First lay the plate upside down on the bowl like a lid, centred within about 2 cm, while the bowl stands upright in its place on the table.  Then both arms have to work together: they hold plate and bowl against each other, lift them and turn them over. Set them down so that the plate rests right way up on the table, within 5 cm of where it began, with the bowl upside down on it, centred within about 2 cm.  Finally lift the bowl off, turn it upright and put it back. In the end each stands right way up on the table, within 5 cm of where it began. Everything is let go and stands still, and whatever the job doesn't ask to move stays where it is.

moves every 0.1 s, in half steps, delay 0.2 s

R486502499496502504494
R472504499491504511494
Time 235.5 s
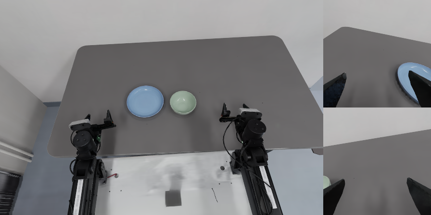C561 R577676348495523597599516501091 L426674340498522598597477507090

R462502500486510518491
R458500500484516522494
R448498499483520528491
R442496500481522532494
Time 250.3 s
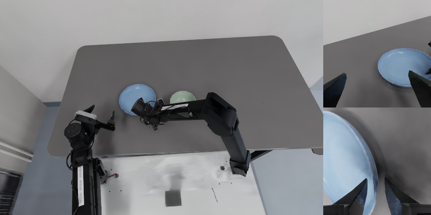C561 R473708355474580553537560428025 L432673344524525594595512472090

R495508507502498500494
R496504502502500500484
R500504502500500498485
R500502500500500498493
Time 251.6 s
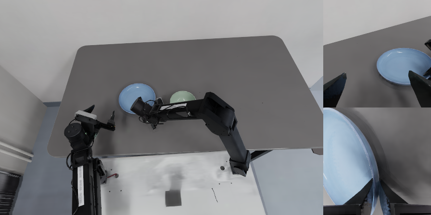C561 R471708357472579555536562430007 L432673344524525594595512472090

R504504498
R502504496
R502504496
R502504498
R502504496
R502504496
R502504498
R502504498
R502492496 L504498502500502502500
R502480498 L506498503501506506500
R502460498 L507496505501508510500
R500444500 L509492507503510512500
R496422502510498497494 L511490509505512514500
R493404509518496496494 L513490509505514514500
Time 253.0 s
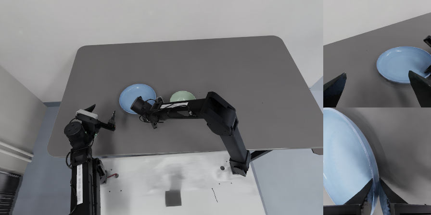C561 R473706356474581552538558428007 L433673344527526593594515469090

R488410515522496500495 L511492505503512510500
R483396526532494501495 L509492505503510510500
R487386530538492496495 L509492505503512512500
R489380527538492494495 L509494505503510512500
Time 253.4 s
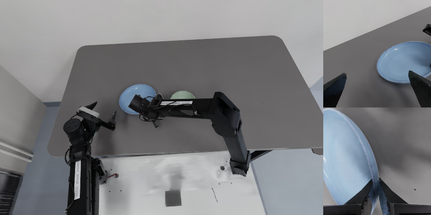C561 R474698353478584550546554430007 L435672345531527591590522462090

R489376527540490494495 L511492507503512514500
R493378527541490490495 L511494507503514514500
R493394527538492494495 L511494505503512512500
R495390525542492494495 L513494505503514514500
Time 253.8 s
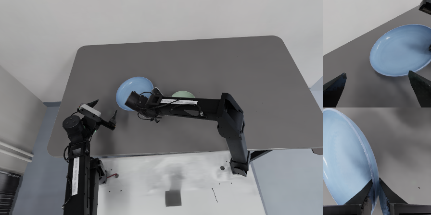C561 R474685354481579558558557442007 L436671347536529589586529457090

R497384524545488489495 L515492508504516516500
R501378524549486489495 L519494510502520520500
R506382523549486489495 L521494510502522522500
R515390527549488489495 L521494510504524522500
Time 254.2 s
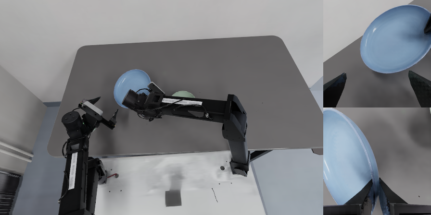C561 R475674355483571568571557459007 L438669348541530586578537450090

R517396524547488489495 L521496510504524522500
R521398524547488489495 L523496510504524522500
R522398522547488489495 L523496510504524522500
R526402521547488489495 L523496508504524520500
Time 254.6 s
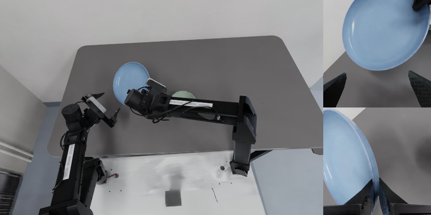C561 R479664357482560578584551480007 L442668351548535581565548441090

R528404519547488491495 L523498508504524518500
R528406519545488491495 L523498508504522518500
R528404519543490491495 L523500508504522516500
R528406517544490493495 L523500508505520514500
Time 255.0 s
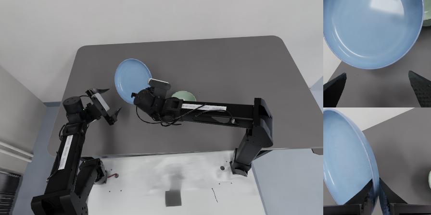C561 R485657358478548585592539502007 L445667353555539574549556434090

R530408517544490493495 L523502506505520512500
R532410515544490493495 L523502506505520512500
R530408513544488495495 L523502506505518510500
R529410511544488495495 L525504505507518507500
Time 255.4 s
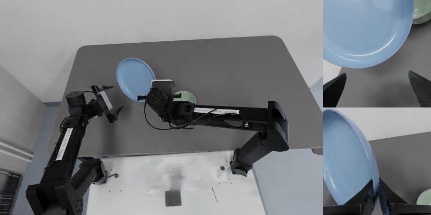C561 R490652359473535589595522521007 L449666355560542569536563431090

R531412511544488495495 L525504505507520507500
R533412511544488495495 L525502505509522507500
R535412508544486495495 L525504505511522507500
R535414506542486496495 L527506505511522507500
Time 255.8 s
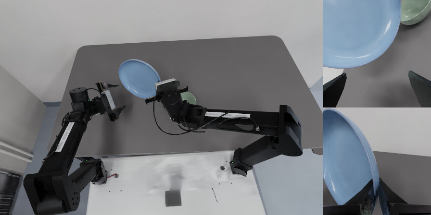C561 R495647360465523591593502536007 L453667357565543563524567430090

R535416506542486496495 L527506507513524507500
R535418506540486496495 L529504507515524507500
R537420504540486496495 L529508507515526507500
R536420502542486498495 L529508507515526507500
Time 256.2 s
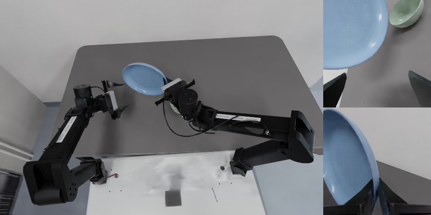C561 R501644362455514588586481547007 L457668358571542557511573433090

R536420502542486498495 L529510505515526507500
R536420502544486495495 L531510505515528507500
R538418500546484495495 L531510505517528506500
R538420500546484495495 L530512503517528504500
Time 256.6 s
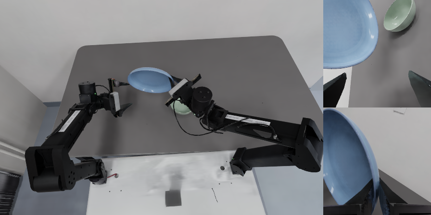C561 R506642363445507583576462554007 L462670360577540549498579439090

R536418498548484495495 L530512503517530504500
R536420496548484493495 L530512503517530506500
R534422496550484493495 L530514501515530507500
R532424497550484493495 L528518499513528505500
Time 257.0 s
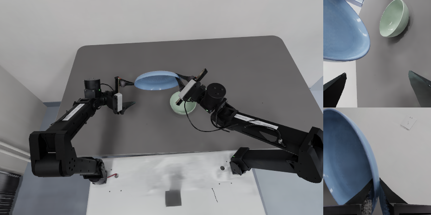C561 R511640364434502575562444555007 L467672362583539540485585450090

R532426495550484493495 L528518499513528505500
R529430493551484491495 L528516499513528505500
R527436493551484489495 L528516499513528505500
R525450493551484487495 L526518497513528505500
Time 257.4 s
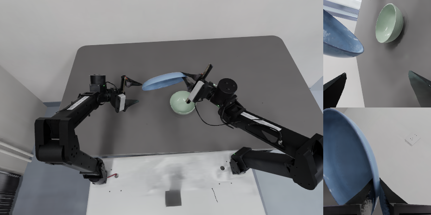C561 R516638364424498565546428552007 L472674364587539530473589463090

R523460494553484486495 L526518497511526505500
R521470494553484484495 L524518496510524503500
R519474494555484484495 L524518496508524503500
R519482494555484484495 L522516496508522503500
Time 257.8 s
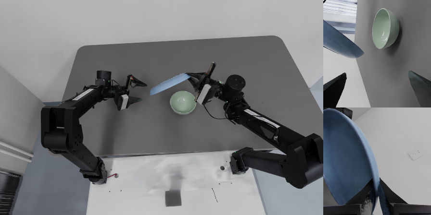C561 R520640364415498553529415543007 L476676365590539519465591477090

R517486494553484484495 L519514494506520503500
R512474497543490489495 L513512493502514502500
R510470497539494492495 L511512493500512502500
R510472501537496492495 L511512493500512500500
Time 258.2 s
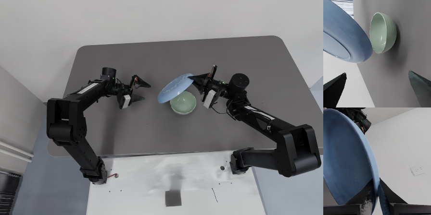C561 R524646363409500541514405529007 L480678366591541511460591489090

R508474503537496492495 L511510493500510500500
R507472505534498494495 L511510493498508500500
R507470505532498495495 L511508493498508500500
R507470505532498495495 L509510493496508502500
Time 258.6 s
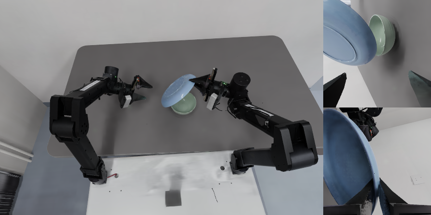C561 R525649363406502535505402520007 L481678367591541508459591495090

R507472505532498495495 L509512493496508502500
R507474505532498495495 L507512493498508502500
R505468506528500497495 L505512493496506502500
R503462508524502499495 L503510494494504501500
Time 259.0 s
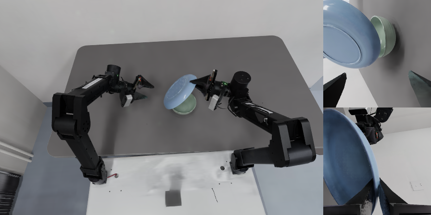C561 R526652362405504531500401514007 L483679367591542505458591499090

R501460508520504502495 L501510492494502501500
R501460508521506504495 L501510492494500501500
R501462508521506504495 L501508492492500501500
R501462508518506502495 L501508492492500501500
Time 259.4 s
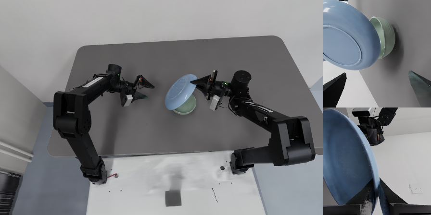C561 R526652362404505529498401511007 L483679367590542503457590501090

R501470506512504503495 L501506494494500501500
R498480504508502501495 L500506496
R500490502 L500504498
R500496502
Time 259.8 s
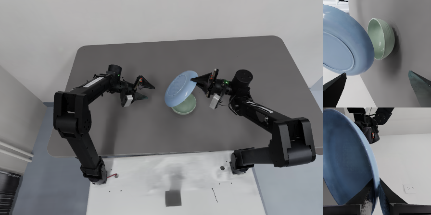C561 R526648363405502531499400504007 L483680367590543502457590500090

hold
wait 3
R500514500
R500530500
R500552502 L500502498
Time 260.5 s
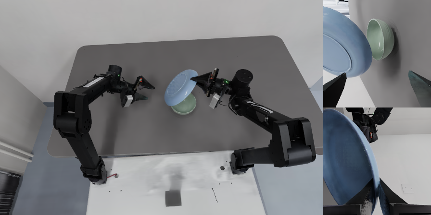C561 R526647363405501531500400503007 L483680366590543502457590499090

R502562502
R504558500
R504550498
R511542493 L500500500
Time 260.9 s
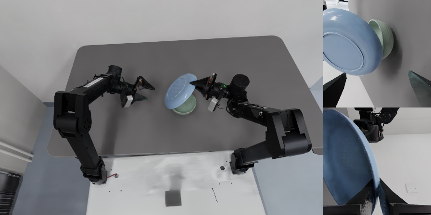C561 R527656364405502531499400503007 L483680366590543502457590498090

R519540490
R517530488 L498502500
R513522489
R507514491498498500506 L500502500
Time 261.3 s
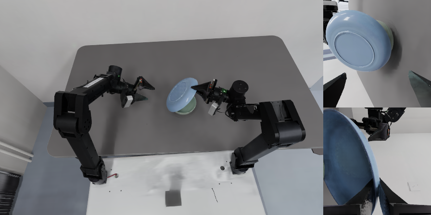C561 R529664363405501532499400502007 L483680366590543502457590498090

R503512494 L500504500
R505512493496500500514 L498504500
R511514491496500500510 L498504500
R517522488496498500518
